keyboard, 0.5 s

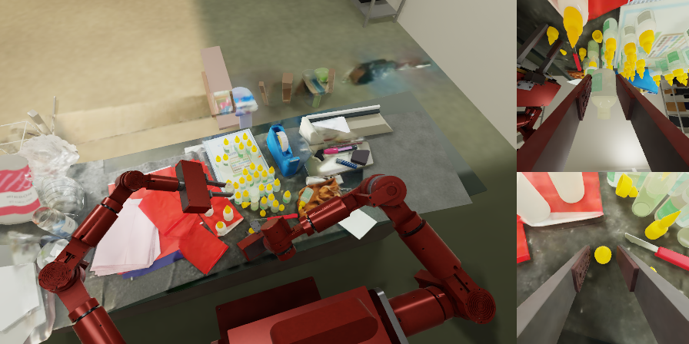R -19 935 303, -30 84 46, 84 0 55, 33. L -102 807 403, 74 64 22, -29 1 96, 30. Camera 952, 0 86 51, 100 0 0

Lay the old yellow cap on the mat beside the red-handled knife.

R> d2 r30 x2 L> x30
